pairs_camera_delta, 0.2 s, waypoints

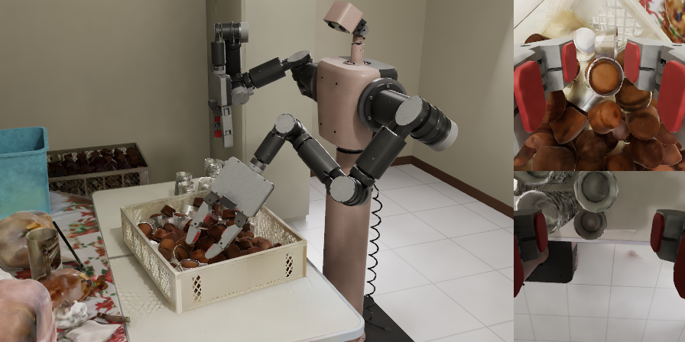R -134 -117 2275, 2 94 34, -35 -31 88, 106. L -158 214 1627, -57 82 4, -79 -56 25, 53. Camera 886, 0 -94 -34

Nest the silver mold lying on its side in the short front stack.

R: position x=+0 y=+0 z=+0 rotation rx=+0.1 ry=+0.0 rz=+0.0 | L: position x=-3 y=+2 z=+1 rotation rx=+0.4 ry=-0.2 rz=-0.1 grip=-1
